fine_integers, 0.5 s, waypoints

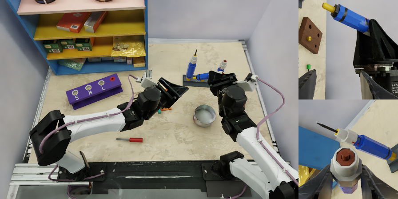R 333 -246 250, 98 -13 -12, -17 -60 -78, 28. L 263 -105 243, 75 -62 -23, 2 -33 94, 46. Camera -165 22 949, 49 0 -87, -1 -100 0
33338,-24647,24997,-17645,10065,-16746,2828,26330,-10484,24280,17833,5909,7844,4642

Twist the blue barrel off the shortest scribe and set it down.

29346,-23226,25797,-14864,11948,-14392,0,26917,-12888,26480,14382,8354,6558,4622
